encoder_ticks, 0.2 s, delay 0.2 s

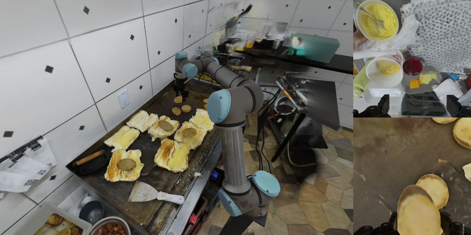R joints 53 -61 64 -93 -90 -106, 638 -826 245, 0 0 -100, -93 36 0, 68. L joints 73 -126 111 -104 -81 -16, 377 575 431, 51 0 -86, -3 100 -1, 87. Camera 147 8 904, 40 -64 -65, -85 -53 1
2652,1355,2778,986,1024,843,68,2875,611,3308,869,1123,1861,87

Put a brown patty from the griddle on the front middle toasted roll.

2739,1157,3050,912,1024,1098,68,2875,611,3308,869,1123,1861,87
